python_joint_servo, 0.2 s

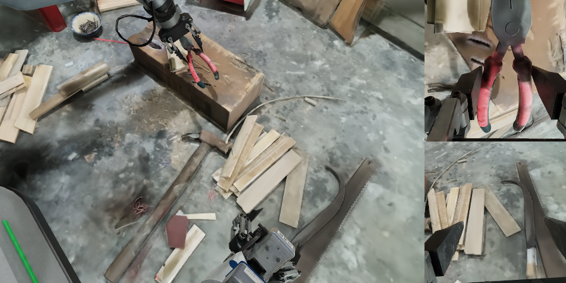R joints -23 16 -60 118 78 7 41, 442 -279 266, 76 6 -64, 8 -100 0, 84. L joints 27 -63 4 -64 -140 0 -66, 610 191 185, 28 -26 -92, 93 -18 33, 49. Camera 310 -242 793, 26 30 -92, 77 -64 0
right.servo_j([-0.409, 0.281, -1.053, 2.055, 1.366, 0.120, 0.713])
right.gripper.move(0.084)
left.servo_j([0.469, -1.099, 0.070, -1.126, -2.441, 0.007, -1.150])
left.gripper.move(0.049)

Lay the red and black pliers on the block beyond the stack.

right.gripper.move(0.085)
left.servo_j([0.341, -1.158, 0.062, -0.864, -2.430, 0.072, -1.084])
left.gripper.move(0.006)
